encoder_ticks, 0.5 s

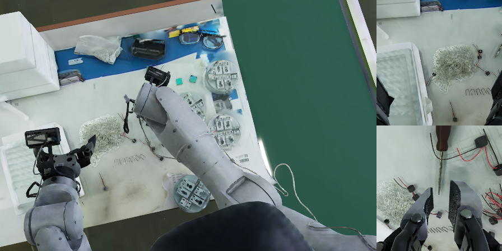R joints -44 -113 79 -48 -74 57 62, 507 46 38, 21 17 -96, -57 -78 -26, 18. L joints 89 -85 -93 -127 79 -7 -64, 456 244 211, 80 -11 -59, -15 -99 -1, 121. Camera 203 10 1148, 21 -7 -98, -30 -95 0
1546,767,2945,1499,1203,2695,2755,18,3058,1083,987,609,2945,1967,1315,121

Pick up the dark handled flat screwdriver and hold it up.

1560,759,2965,1537,1220,2682,2719,12,3058,1083,987,609,2945,1967,1315,121
